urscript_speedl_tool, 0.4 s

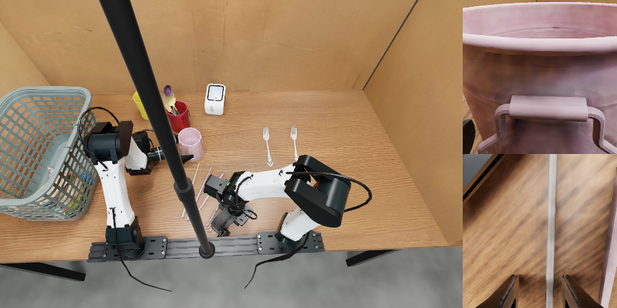R 22 839 278, 1 100 -1, -77 1 64, 30. L -175 809 562, 92 14 37, 37 0 -93, 94. Camera 852, 1 84 55, 100 -1 0

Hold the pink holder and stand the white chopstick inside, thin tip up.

speedl(in_tool([0.000, -0.002, -0.002, 0.00, 0.01, 0.00]), a=5) # right
rq_move(173) # right
speedl(in_tool([-0.002, 0.001, 0.001, 0.00, 0.00, 0.00]), a=5) # left
rq_move(0) # left
